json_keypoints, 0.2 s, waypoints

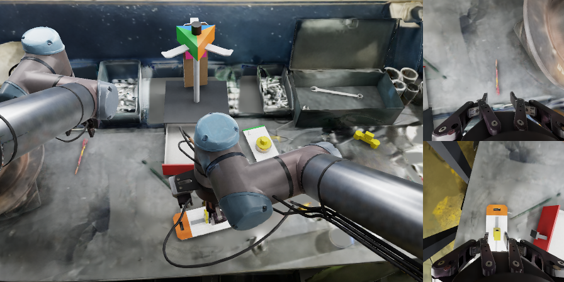R 374 -30 62, 0 0 -100, 97 26 0, 40. L 617 325 56, 0 0 -100, 9 100 0, 60. Camera 5 3 847, 59 -4 -81, -3 -100 3
{"right": {"points": [374.0, -30.4, 182.4, 344.7, -37.9, 62.5, 402.4, -22.2, 62.3]}, "left": {"points": [617.0, 324.2, 175.7, 620.8, 364.2, 55.8, 613.9, 284.9, 55.6]}}

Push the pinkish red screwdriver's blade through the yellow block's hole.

{"right": {"points": [374.9, -30.4, 191.1, 345.7, -37.8, 71.1, 403.5, -22.2, 71.0]}, "left": {"points": [617.1, 324.1, 175.7, 620.8, 364.3, 55.8, 614.0, 284.8, 55.5]}}
